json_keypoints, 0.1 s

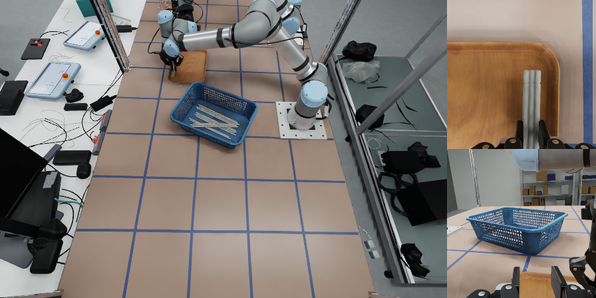R 616 -83 158, -21 97 -14, 98 21 -5, 35. L 724 29 33, 0 7 -100, 100 -4 -1, 18. Camera 459 1128 1024, -3 -48 -87, -100 0 4
{"right": {"points": [641.2, -198.7, 175.0, 588.6, -88.4, 159.4, 642.8, -76.9, 156.8]}, "left": {"points": [724.3, 20.8, 153.0, 742.9, 28.6, 33.2, 704.8, 30.2, 33.4]}}

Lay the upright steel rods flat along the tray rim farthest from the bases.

{"right": {"points": [641.3, -198.7, 174.9, 588.4, -88.4, 159.4, 643.1, -76.8, 156.7]}, "left": {"points": [723.0, 20.9, 146.1, 748.1, 28.5, 26.3, 697.3, 30.4, 26.6]}}
